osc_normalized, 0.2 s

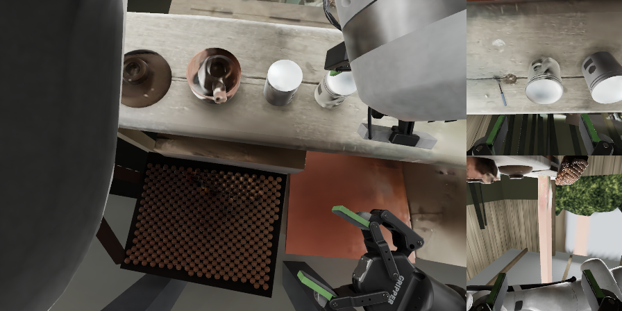R 336 -125 495, 50 86 0, -86 50 0, 91. L 602 -223 449, 33 -3 -94, 9 100 0, 91. Camera 384 -21 800, 19 3 -98, 4 -100 -2

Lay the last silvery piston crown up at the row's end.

[0.000, 0.000, 0.000, 0.000, 0.000, 0.000, -1.00, 0.003, 0.000, 0.042, 0.000, 0.000, 0.000, -1.00]
